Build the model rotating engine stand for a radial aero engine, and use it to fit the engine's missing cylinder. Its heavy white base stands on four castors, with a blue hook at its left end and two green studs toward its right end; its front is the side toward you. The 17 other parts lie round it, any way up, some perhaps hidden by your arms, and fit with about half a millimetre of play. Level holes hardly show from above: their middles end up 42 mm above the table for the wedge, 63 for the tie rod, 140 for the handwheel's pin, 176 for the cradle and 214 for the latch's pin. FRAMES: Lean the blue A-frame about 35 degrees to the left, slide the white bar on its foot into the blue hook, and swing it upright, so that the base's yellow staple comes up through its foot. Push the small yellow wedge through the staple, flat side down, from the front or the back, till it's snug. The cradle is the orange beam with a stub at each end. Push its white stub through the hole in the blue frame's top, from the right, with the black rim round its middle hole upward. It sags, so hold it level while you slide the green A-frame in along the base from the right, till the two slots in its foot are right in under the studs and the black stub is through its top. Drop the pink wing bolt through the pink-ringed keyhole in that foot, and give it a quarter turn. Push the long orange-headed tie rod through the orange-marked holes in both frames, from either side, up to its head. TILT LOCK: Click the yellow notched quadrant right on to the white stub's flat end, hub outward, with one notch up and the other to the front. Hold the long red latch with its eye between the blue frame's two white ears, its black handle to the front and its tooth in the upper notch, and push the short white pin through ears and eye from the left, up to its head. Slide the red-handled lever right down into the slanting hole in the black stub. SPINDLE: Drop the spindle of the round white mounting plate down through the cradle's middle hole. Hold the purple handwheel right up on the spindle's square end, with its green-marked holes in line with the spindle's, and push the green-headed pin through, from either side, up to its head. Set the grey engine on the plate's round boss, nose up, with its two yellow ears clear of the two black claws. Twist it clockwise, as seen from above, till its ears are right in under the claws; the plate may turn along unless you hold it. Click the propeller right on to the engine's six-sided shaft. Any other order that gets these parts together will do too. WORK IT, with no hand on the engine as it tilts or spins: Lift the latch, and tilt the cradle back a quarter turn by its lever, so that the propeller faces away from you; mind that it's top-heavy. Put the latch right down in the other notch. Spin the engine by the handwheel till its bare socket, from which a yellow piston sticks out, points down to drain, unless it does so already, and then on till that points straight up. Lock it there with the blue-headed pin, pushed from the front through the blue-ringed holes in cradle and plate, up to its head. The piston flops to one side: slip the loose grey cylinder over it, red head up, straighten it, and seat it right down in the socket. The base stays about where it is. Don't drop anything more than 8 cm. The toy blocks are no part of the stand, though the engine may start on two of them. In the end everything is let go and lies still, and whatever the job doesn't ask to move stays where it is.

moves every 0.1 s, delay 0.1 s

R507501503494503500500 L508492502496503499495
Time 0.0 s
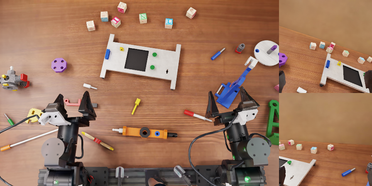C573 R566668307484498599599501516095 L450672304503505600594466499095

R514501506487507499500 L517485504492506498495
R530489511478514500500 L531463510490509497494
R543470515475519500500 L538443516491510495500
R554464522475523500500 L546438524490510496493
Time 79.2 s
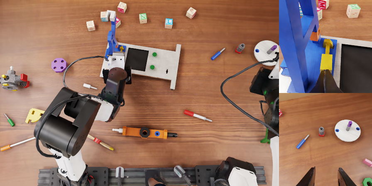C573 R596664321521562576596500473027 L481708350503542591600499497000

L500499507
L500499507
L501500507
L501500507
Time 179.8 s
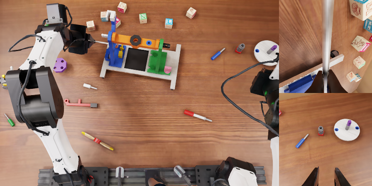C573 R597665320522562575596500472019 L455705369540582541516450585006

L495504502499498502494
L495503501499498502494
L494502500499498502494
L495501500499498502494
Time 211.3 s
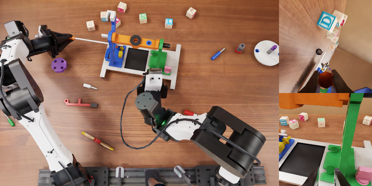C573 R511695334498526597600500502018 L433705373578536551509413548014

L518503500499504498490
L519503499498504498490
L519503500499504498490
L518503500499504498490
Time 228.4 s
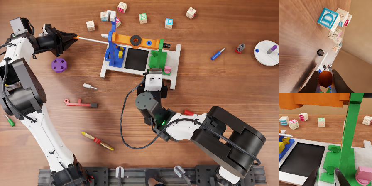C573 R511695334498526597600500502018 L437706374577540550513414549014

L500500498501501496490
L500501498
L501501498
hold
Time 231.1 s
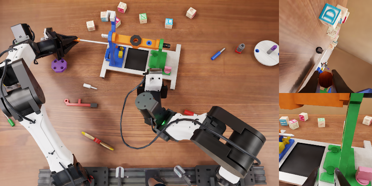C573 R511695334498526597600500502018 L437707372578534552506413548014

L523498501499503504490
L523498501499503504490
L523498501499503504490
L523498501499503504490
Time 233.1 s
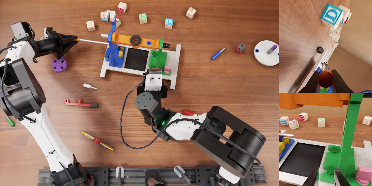C573 R511695334498526597600500502018 L437707372579537549507415552014

L502496506506503503490
L502497505505502503490
L502497505505502503490
L502497505505502503490
L502497504505502502490
L502497504504502502490
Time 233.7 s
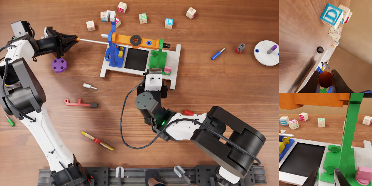C573 R511695334498526597600500502018 L438706373579537549508414551014

L502498503503502502490
L501499503
L500499502
hold
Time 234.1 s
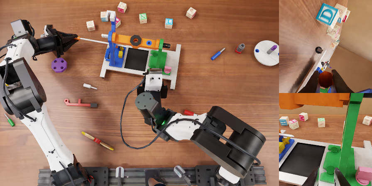C573 R511695334498526597600500502018 L438706373579536549510413548014

hold
hold
L502501500500500500490
L504501499499500499490
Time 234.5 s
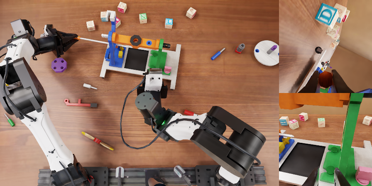C573 R511695334498526597600500502018 L438706373579536549510413548014

L507501497
L509502496
L512502495
L514502495496499499490
L515501494496499500490
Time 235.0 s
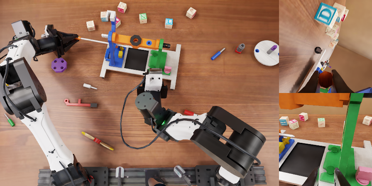C573 R511695334498526597600500502018 L438707373580533550508412546014

L516500495496499501490
L519499495496499502490
L517499495496499502490
L515499496495499502490
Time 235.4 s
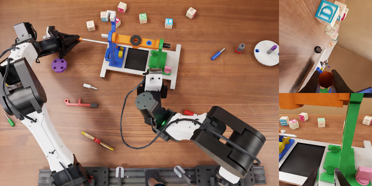C573 R511695334498526597600500502018 L441707373580532550507411546014

L510499496495499502490
L509499497496499502490
L509499497497499503490
L508499497497499503490
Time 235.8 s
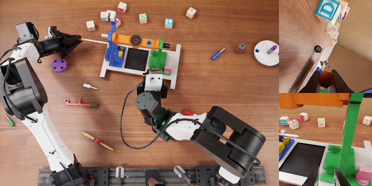C573 R511695334498526597600500502018 L441707372580533550507412547014

L508499498497500502490
L503500499
L496500499
L495500500
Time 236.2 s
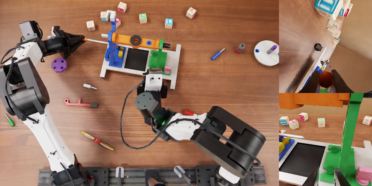C573 R511695334498526597600500502018 L445706372580535549509413549014

L495500500
L495500500
L495500500
L495500500
L495500500
L495500500
L495500500
L498500500
L500499499
L503500498
L505500498
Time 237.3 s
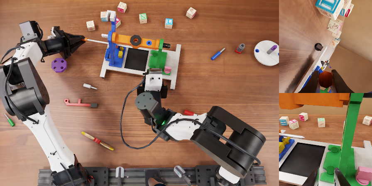C573 R511695334498526597600500502018 L445706372579536549509413549014

L510501498
L514501497
L521502496
L523502496
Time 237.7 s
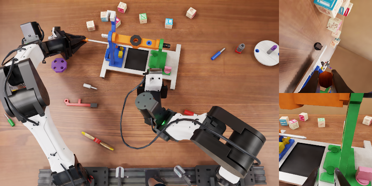C573 R511695334498526597600500502018 L447706371579536550510413548014

L519502496
L516502497498500498490
L514502497
L514502497
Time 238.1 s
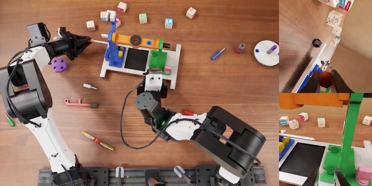C573 R511695334498526597600500502018 L452706370579536550510412547014

L513502497497501498490
L511502498497501498490
L511502498
L511502498499500499490
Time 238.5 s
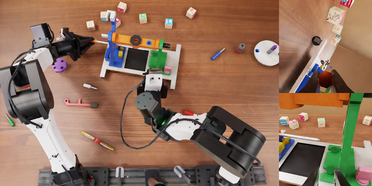C573 R511695334498526597600500502018 L455706370579536550509413548014

L510502498
L508502499
L505502499
L504502500
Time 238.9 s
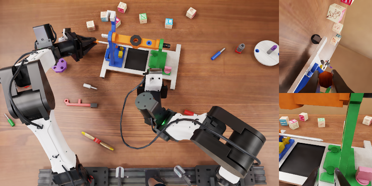C573 R511695334498526597600500502018 L456706370579536550509413548014

L504502500
L504502500
L503502500
L501501500
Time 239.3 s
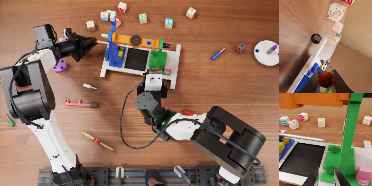C573 R511695334498526597600500502018 L457706369579536549509413549014

hold
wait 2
L502501499
L504501498
L509501497
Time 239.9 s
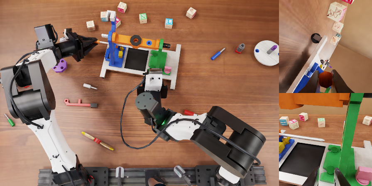C573 R511695334498526597600500502018 L458706369579535550509413548014

L512501497
L514501496
L513501496
L511501497
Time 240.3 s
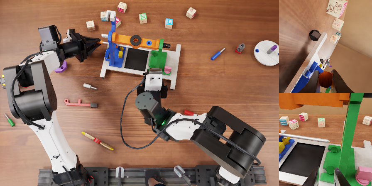C573 R511695334498526597600500502018 L462706369580535550509412547014

L510501497
L508501497
L507501498
L508502499
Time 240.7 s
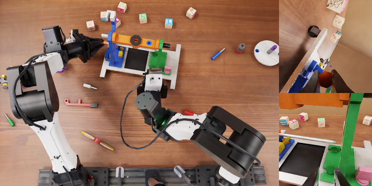C573 R511695334498526597600500502018 L464706368580535549509413548014

L506502499
L503502500
L501502500
hold
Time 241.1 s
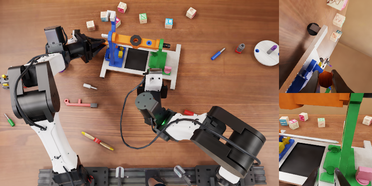C573 R511695334498526597600500502018 L466706368580535549509413548014

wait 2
L502501499499498501490
L504501499
L505502499
L504502499
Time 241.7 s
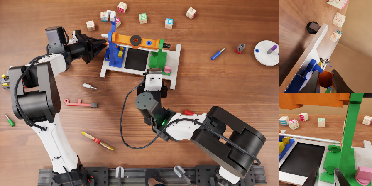C573 R511695334498526597600500502018 L467706368579535550509413548014

L502502500
L502502500
L503502499
L503502499
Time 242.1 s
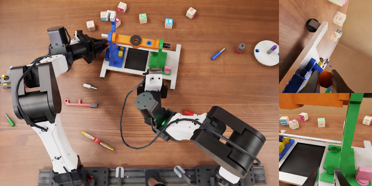C573 R511695334498526597600500502018 L468706367579535550508413548014

L504502499
L504502499
L504502498
L504502498
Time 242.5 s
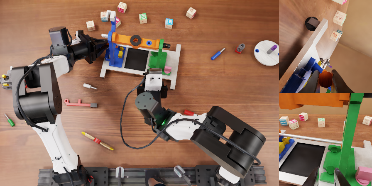C573 R511695334498526597600500502018 L470706367579536550509413548014

L504502498
L503502498499501500490
L502502498
hold
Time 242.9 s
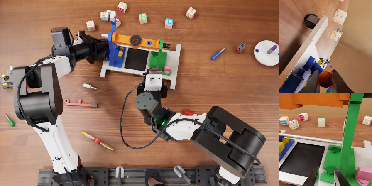C573 R511695334498526597600500502018 L471706367579536550509413548014

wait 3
L496500500
L492499502
L489499502501500501490
L486499503
L484499504503499501490
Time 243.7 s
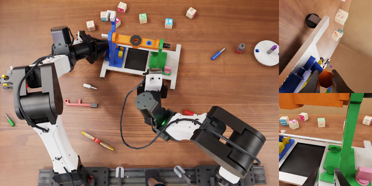C573 R511695334498526597600500502018 L471706367579537549509414551014

L482499504504499501490
L481500504504499501490
L479500505504499501490
L480500505504499501490
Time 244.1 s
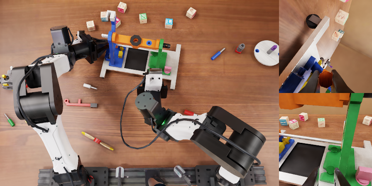C573 R511695334498526597600500502018 L470706367579538549509415551014

L481500504504499501490
L482500504504500500490
L482501505503501499490
L482501505504501499490
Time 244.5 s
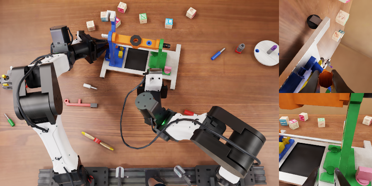C573 R511695334498526597600500502018 L470706367579538548510415552014

L483501505504501499490
L486501504504501499490
L488501504503501499490
L490502503503501499490
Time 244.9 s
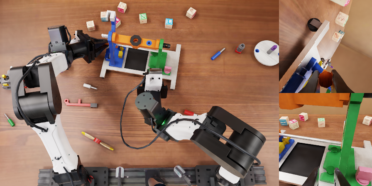C573 R511695334498526597600500502018 L468706367579538548510415551014

L492502503503500499490
L494502503
L495503502
L496503502
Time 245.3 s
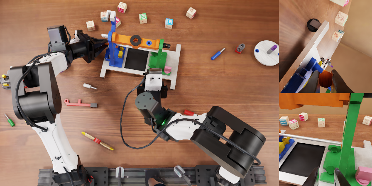C573 R511695334498526597600500502018 L468706368579537548510414550014

L497503501
L497503501
L497503501
L497503501
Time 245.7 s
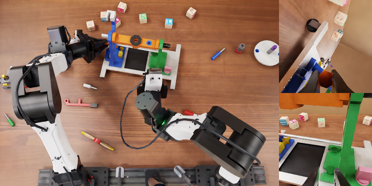C573 R511695334498526597600500502018 L468706368579537549510413549014

L497503501
L497503501
L497503501
L497503501
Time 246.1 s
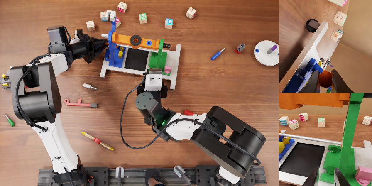C573 R511695334498526597600500502018 L468706368579536549510413548014

L497502501
L498502501
L498502501
L498502501
L498502501
L498502501
L498501501
L498501500
L498501501
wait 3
L496501501500501499490
L493501501
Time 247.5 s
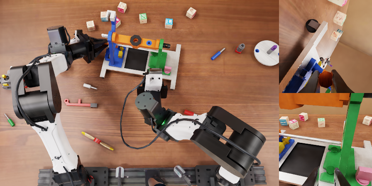C573 R511695334498526597600500502018 L468706368580535548509413549014

L493500501500501499490
L494500501
L495499501
L495500500
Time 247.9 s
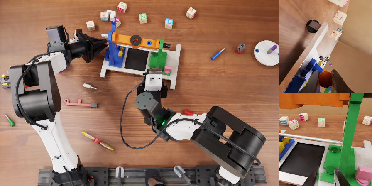C573 R511695334498526597600500502018 L467706368581535547508413549014

L494500500
L494500500
L494500500
L495500500
L495500500
L495500500
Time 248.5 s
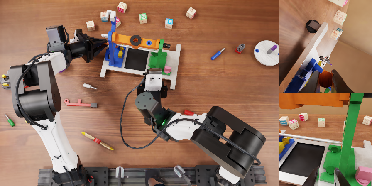C573 R511695334498526597600500502018 L467706368581535547509413549014

L495500500
L495500500
L495500500
L495500500
L495500500
L494500500
L494500500
L494500500
L494500500
L494499500
L494499500
L494500500
L494500500
L494500500
L494499500
L494500500
L494500500
L494500500
L494500500
L496499499
L497500499
L499500498
L500500498
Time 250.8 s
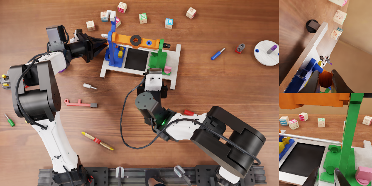C573 R511695334498526597600500502018 L467706368582534547509413548014

L502500497
L503500497
L504500497
L506500496498499499490
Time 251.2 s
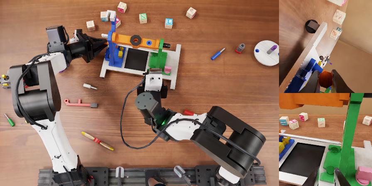C573 R511695334498526597600500502018 L467706368582534547509412547014

L507500496
L508500496
L509500495497499500490
L511500495
